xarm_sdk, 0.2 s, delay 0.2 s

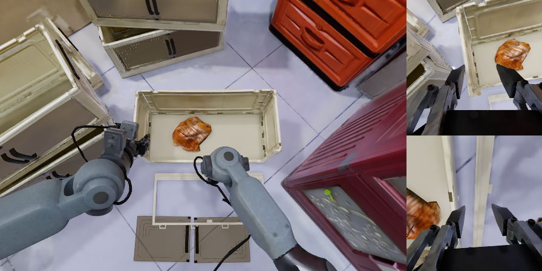R 441 -36 72, 3 16 -99, -98 -19 -6, 45. L 513 189 286, 58 6 -82, -6 -99 -11, 51. Camera 323 -36 1016, 27 3 -96, 9 -100 0
right.set_servo_cartesian([441.3, -36.2, 72.4, -176.6, 8.9, -78.4])
right.set_gripper_position(378)
left.set_servo_cartesian([513.4, 189.0, 286.3, -172.4, -34.6, -7.8])
left.set_gripper_position(424)

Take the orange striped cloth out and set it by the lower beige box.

right.set_servo_cartesian([443.9, -84.8, 100.6, -165.6, -9.3, -62.7])
right.set_gripper_position(389)
left.set_servo_cartesian([514.3, 133.6, 267.1, -159.8, -33.6, -31.4])
left.set_gripper_position(564)
